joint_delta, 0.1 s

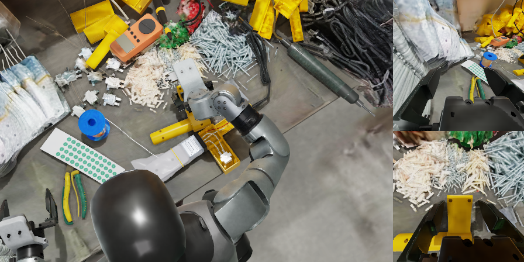R joints -36 -43 7 -6 96 64 -56, 314 -198 26, 54 -5 -84, -9 -100 0, 64. L joints 55 59 37 -49 -64 1 1, 221 223 146, 93 -21 -29, -23 -97 -1, 82. Camera -6 -50 1048, 21 -11 -97, -46 -89 0

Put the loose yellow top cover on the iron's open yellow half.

R490522489520496527499500
